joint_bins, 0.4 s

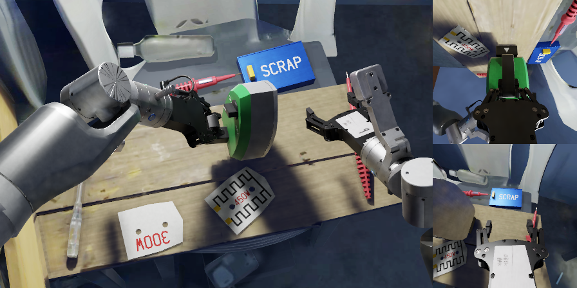R joints -7 19 -3 -126 29 61 -10, 461 -209 176, 80 16 -58, 17 -98 -3, 70. L joints -89 27 107 -75 123 -21 47, 475 -8 179, -2 -61 -79, 100 -2 0, 22. Camera 124 68 1119, 32 -7 -95, -22 -97 0

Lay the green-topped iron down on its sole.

128 135 125 128 141 125 117 255 133 147 111 75 87 66 47 0
